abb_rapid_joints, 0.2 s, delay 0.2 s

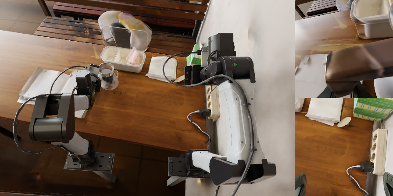R joints 5 71 91 -77 0 0, 273 -204 303, 54 4 -84, 9 -100 1, 97. L joints 6 87 29 31 -5 16, 399 285 92, 87 17 -45, 4 -96 -28, 18. Camera -148 -18 823, 52 1 -86, 6 -100 3
T_ROB_R: MoveAbsJ [5.4,71.1,91.3,-77.5,0.4,-0.1], vmax, fine, tool0;
T_ROB_R: g_MoveTo 96.7;
T_ROB_L: MoveAbsJ [6.1,87.3,29.1,31.0,-4.7,15.9], vmax, fine, tool0;
T_ROB_L: g_MoveTo 17.8;

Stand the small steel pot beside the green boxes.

T_ROB_R: g_MoveTo 97.4;
T_ROB_L: MoveAbsJ [16.7,93.0,35.9,33.9,2.6,19.4], vmax, fine, tool0;
T_ROB_L: g_MoveTo 0.0;
